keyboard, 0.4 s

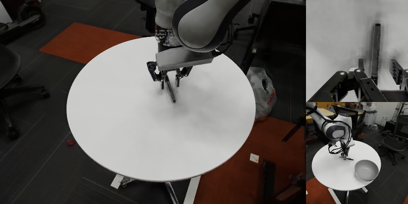R 38 470 456, 0 100 -3, -98 -1 -19, 46. Camera 492, -3 78 63, 100 3 0

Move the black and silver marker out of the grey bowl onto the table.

> r61
